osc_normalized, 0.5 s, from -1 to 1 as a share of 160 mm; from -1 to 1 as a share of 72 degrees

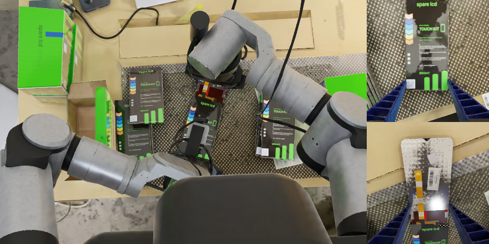R 400 -68 17, 5 -2 -100, -32 -95 0, 72. L 216 -6 16, 35 -11 -93, -31 -95 0, 78. Camera 133 20 1135, 15 -1 -99, -6 -100 0

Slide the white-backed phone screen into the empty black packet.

[-0.030, 0.014, -0.002, 0.001, 0.001, -0.002, -0.07, 0.000, 0.000, 0.000, 0.000, 0.000, 0.000, -0.16]
